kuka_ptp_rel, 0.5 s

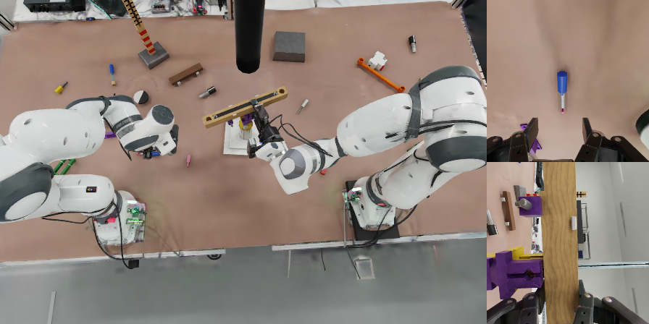R joints 41 5 38 -150 -120 99 68, 305 -54 278, 94 34 0, 0 -1 100, 39. L joints -3 -14 -44 -166 17 138 34, 232 400 93, 4 45 -89, -100 6 -1, 56. Camera -177 11 1164, 29 -1 -96, -6 -100 0

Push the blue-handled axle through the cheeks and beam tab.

R: PTP_REL {A1 0.04, A2 0.00, A3 -0.06, A4 0.00, A5 0.00, A6 0.00, A7 -0.09}
R: GRIP(0.1)
L: PTP_REL {A1 2.65, A2 6.56, A3 -2.13, A4 2.59, A5 5.31, A6 0.77, A7 -4.29}
L: GRIP(55.9)
